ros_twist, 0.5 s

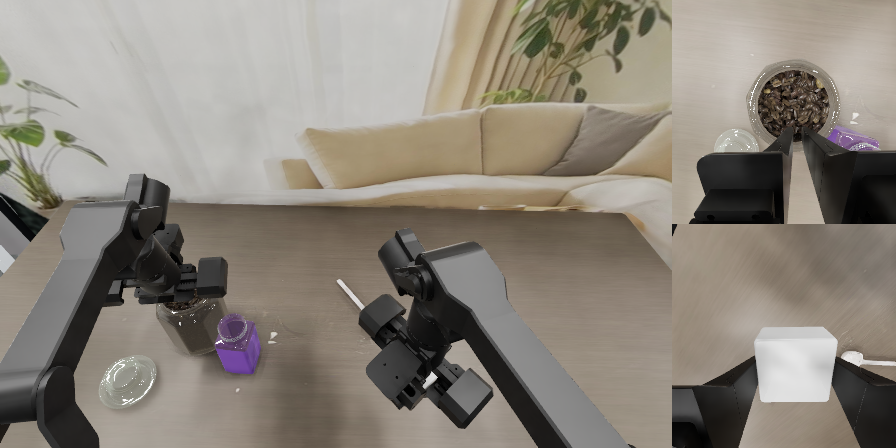R 334 -93 160, 0 0 -100, 74 67 0, 54. L 447 294 163, 26 5 -96, 16 -99 -1, 7. Camera 106 17 686, 72 2 -70, 5 -100 2

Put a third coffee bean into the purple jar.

right_twist: {linear: {x: 0.000, y: 0.000, z: 0.000}, angular: {x: 0.00, y: 0.00, z: 0.00}}
right_gripper: {position: 0.013}
left_twist: {linear: {x: -0.034, y: -0.107, z: -0.002}, angular: {x: 0.00, y: 0.00, z: 0.00}}
left_gripper: {position: 0.002}
